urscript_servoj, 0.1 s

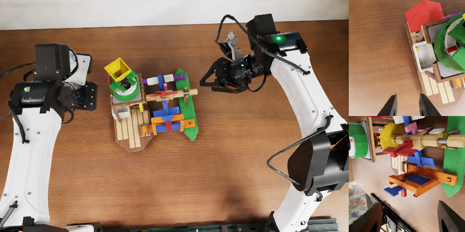R joints 8 112 102 -71 -44 8, 384 -80 222, 0 71 -71, 8 -71 -70, 49. L joints 0 85 82 -59 4 8, 360 243 240, 46 -6 -89, -14 -99 0, 21. Camera 19 32 914, 37 -2 -93, -4 -100 0
servoj([0.1348, 1.9495, 1.7855, -1.2342, -0.7642, 0.1476]) # right
rq_move(123) # right
servoj([0.0058, 1.4903, 1.4276, -1.0273, 0.0624, 0.1356]) # left
rq_move(199) # left

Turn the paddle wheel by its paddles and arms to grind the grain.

servoj([0.1318, 1.9575, 1.7903, -1.2321, -0.7701, 0.1514]) # right
rq_move(122) # right
rq_move(197) # left
